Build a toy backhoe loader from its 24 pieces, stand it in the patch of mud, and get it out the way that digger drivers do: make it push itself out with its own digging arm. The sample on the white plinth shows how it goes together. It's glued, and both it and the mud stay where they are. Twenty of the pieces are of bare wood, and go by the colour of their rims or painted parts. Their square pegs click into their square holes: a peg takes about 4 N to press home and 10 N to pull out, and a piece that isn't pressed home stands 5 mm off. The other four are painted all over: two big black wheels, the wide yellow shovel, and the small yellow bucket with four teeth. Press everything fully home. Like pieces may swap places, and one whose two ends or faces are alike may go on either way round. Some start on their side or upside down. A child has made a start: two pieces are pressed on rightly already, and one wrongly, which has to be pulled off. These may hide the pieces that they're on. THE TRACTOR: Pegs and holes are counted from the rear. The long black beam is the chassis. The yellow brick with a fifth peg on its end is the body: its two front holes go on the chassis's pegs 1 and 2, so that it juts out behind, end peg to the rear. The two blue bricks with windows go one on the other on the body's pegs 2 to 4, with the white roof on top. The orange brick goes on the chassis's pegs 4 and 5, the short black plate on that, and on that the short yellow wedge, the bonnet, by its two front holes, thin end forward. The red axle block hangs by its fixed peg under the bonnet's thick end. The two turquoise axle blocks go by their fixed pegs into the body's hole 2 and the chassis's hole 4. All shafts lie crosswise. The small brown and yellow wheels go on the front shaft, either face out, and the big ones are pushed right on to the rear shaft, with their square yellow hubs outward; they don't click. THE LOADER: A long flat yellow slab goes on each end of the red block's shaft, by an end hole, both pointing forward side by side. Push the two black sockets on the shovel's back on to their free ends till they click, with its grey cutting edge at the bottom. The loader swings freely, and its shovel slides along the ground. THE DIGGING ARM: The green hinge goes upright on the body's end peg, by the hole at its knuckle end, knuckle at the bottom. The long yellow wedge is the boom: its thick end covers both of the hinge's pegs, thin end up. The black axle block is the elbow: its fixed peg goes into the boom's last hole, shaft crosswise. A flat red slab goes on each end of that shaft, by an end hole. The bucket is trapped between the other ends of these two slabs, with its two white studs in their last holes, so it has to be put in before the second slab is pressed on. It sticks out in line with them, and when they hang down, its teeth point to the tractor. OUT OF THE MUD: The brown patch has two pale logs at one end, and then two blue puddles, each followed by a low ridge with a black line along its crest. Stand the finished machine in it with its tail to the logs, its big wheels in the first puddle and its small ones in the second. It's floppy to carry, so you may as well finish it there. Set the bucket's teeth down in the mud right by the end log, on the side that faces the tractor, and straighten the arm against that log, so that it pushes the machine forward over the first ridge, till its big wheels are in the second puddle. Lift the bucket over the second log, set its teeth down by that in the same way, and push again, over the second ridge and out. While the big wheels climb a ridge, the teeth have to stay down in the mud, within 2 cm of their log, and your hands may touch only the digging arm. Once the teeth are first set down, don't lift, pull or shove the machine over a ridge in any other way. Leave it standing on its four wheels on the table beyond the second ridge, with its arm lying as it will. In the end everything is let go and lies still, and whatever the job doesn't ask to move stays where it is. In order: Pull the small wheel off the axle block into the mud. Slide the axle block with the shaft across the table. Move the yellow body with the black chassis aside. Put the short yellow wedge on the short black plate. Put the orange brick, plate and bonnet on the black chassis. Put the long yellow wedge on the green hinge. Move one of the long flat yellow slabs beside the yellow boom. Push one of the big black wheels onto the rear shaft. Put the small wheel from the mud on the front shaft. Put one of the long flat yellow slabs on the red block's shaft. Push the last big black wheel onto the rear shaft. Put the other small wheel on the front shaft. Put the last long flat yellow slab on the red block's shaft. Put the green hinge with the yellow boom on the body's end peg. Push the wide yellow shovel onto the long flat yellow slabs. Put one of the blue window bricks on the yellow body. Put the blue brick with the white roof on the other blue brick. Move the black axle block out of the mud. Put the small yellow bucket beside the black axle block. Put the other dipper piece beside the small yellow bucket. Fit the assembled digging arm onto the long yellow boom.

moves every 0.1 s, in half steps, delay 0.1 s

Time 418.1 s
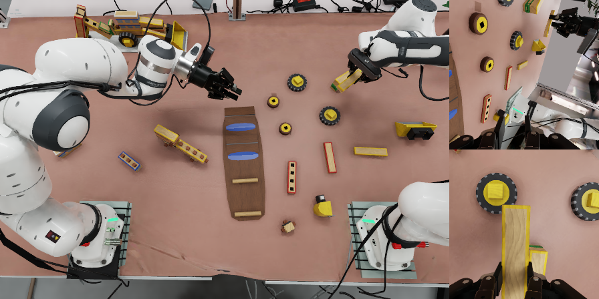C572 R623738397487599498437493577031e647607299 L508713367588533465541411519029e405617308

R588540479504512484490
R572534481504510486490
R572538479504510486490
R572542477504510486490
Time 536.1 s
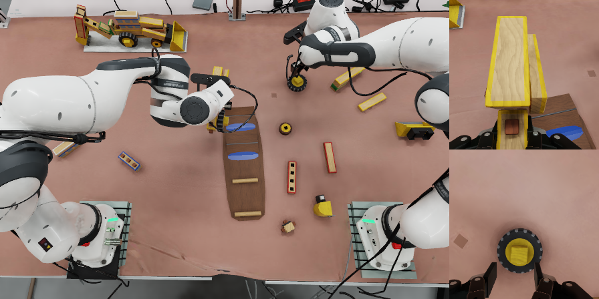C572 R574745411500600500582500557050e620622317 L487725367510585552599497486032e401602283

hold
R502508498
R502514498
R504530498500502500500
R504546500
R504554502502504500500
R504554506
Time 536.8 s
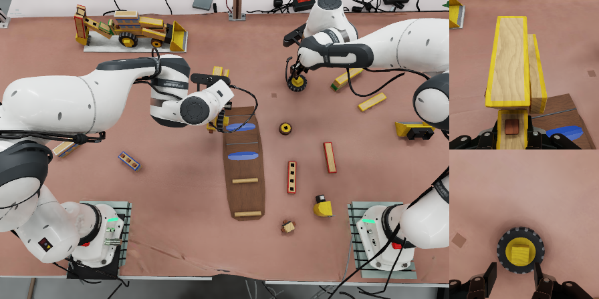C572 R574748410500600498582501557050e620623318 L487725367510585552599497486032e401602283

R504546508
R504536508
R504526510
R504520510
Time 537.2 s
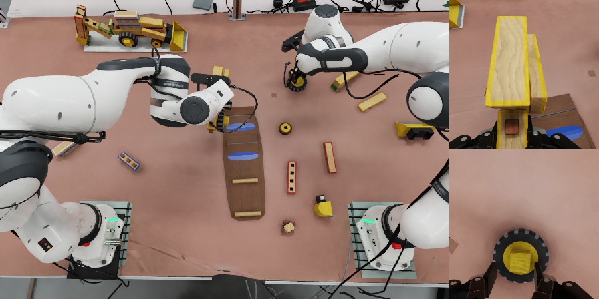C572 R574756410500600498583501556050e619626320 L487725367510585552599497486032e401602283

R504516510
R504516510
R504516510
R504516510
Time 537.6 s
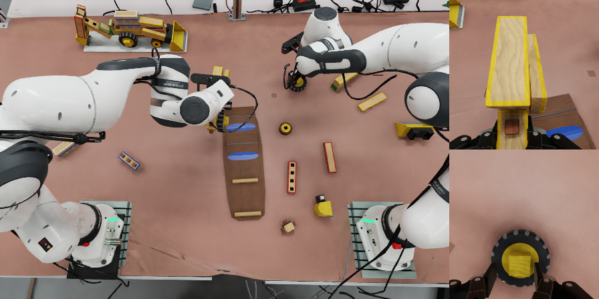C572 R574758410500600498583501556050e619627321 L487725367510585552599497486032e401602283

R502514510
R502510510
R502508512
R502504512
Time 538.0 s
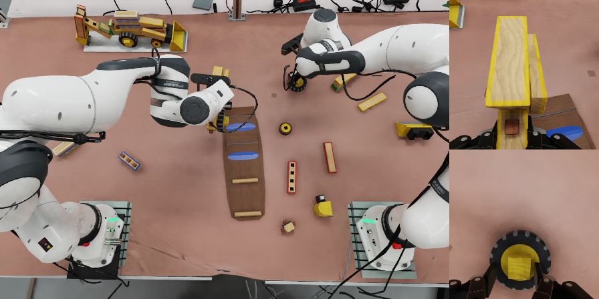C572 R574759409500600498583501556050e619628321 L487725367510585552599497486032e401602283

R502504510
R504504510
R504504510
R504504506
R502502502
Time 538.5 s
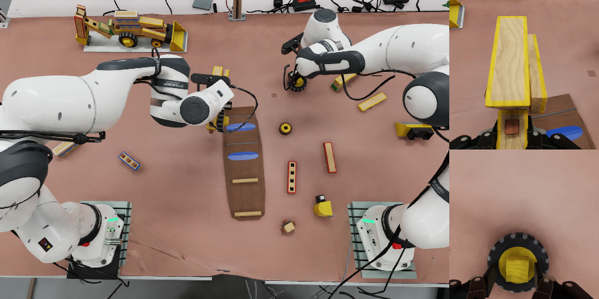C572 R574759410500600499583501556050e619628322 L487725367510585552599497486032e401602283

hold
hold
hold
hold
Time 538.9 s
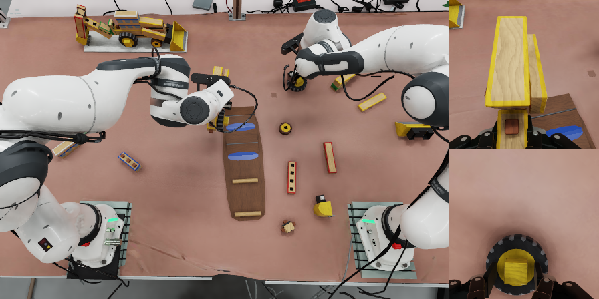C572 R574760411500600500583500556050e619629322 L487725367510585552599497486032e401602283

hold
hold
hold
hold
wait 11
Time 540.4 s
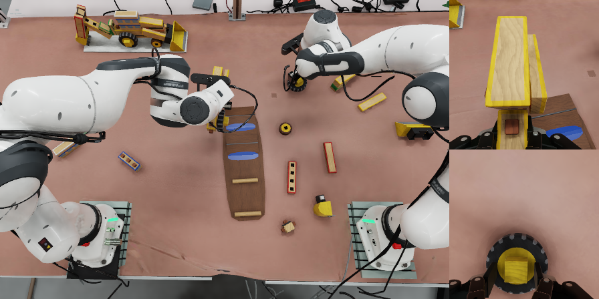C572 R574760411500600500583500556050e619628321 L487725367510585552599497486032e401602283

R500502500500502500460
R500502502500502500460
R500502502500500500460
R500502502500500500467
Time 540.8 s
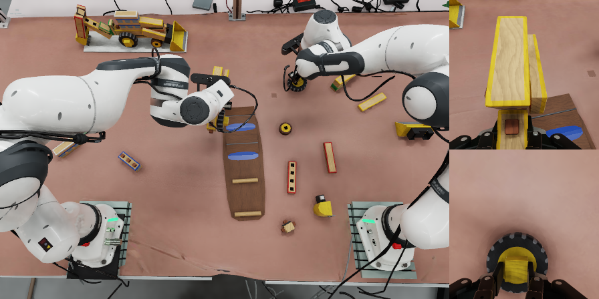C572 R574760411500600500583500555034e619628321 L487725367510585552599497486032e401602283

R500502502500500500472
R500502502500500500472
R500502502500500500472
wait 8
R500484500
R498468500
R488452482510506500490
R478438464518514498490
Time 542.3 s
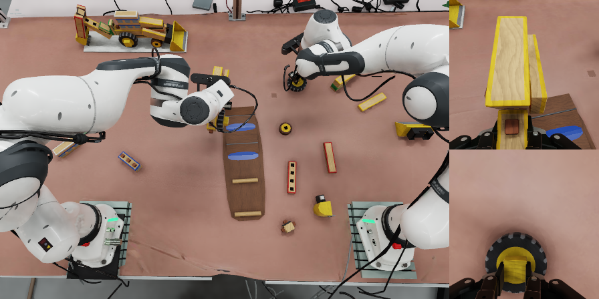C572 R574759411500600501583500555028e618627320 L487725367510585552599497486032e401602283

R467442436528520496490
R459450408534524496490
R467462412528520496490
R471468406528520496490
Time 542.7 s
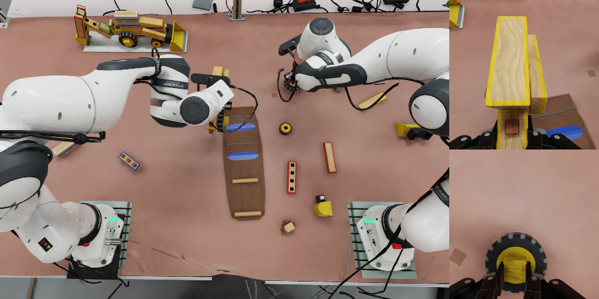C572 R568753406502599515588491546028e616621313 L487725367510585552599497486032e401602283

R475470412530524496490
R483472432526520498490
R475472426528522500490
R471470424532524498490
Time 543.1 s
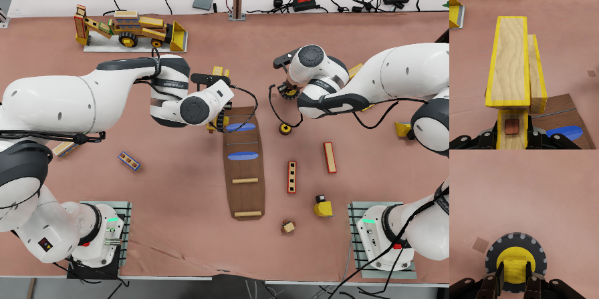C572 R563751395507595529592483534028e610614303 L487725367510585552599497486032e401602283

R477472436526520500490
R471470428528522500490
R467468426532524500490
R477470442526520500490
